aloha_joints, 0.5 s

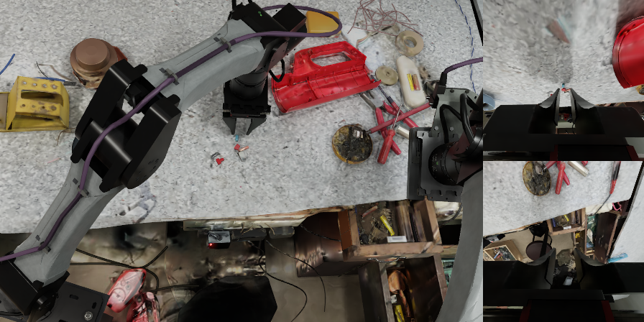R joints -8 89 84 -65 1 -22, 314 -292 178, 35 -7 -94, 22 -96 15, 39. L joints -27 138 121 -71 0 -42, 390 8 32, 3 -1 -100, 26 -96 2, 22. Camera -2 -3 843, 37 -1 -93, 28 -95 13
[-0.466, 2.405, 2.108, -1.243, 0.002, -0.732, 0.25, -0.144, 1.552, 1.473, -1.129, 0.016, -0.392, 0.45]

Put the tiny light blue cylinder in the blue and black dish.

[-0.460, 2.453, 2.112, -1.248, 0.002, -0.736, 0.20, -0.144, 1.552, 1.473, -1.129, 0.016, -0.392, 0.46]
